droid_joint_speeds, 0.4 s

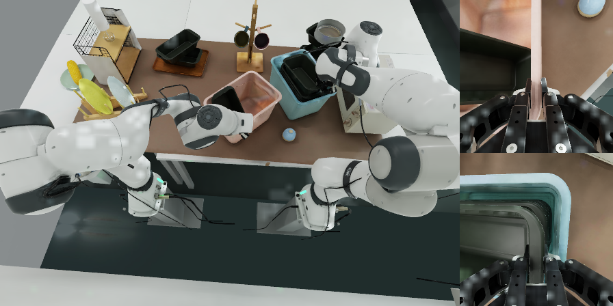R joints -3 -30 6 -149 9 129 64, 426 -366 192, 19 7 -98, -88 -43 -20, 18. L joints -29 -34 -48 -155 -8 157 -20, 210 -27 167, 44 -28 -85, -71 -69 -14, 14. Camera -272 -10 951, 41 3 -91, 8 -100 1

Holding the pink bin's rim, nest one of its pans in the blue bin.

[0.00, 0.02, 0.00, -0.03, 0.00, 0.05, 0.00, 0.63, 0.00, 0.00, 0.00, 0.00, 0.00, 0.00, 0.00, 1.00]
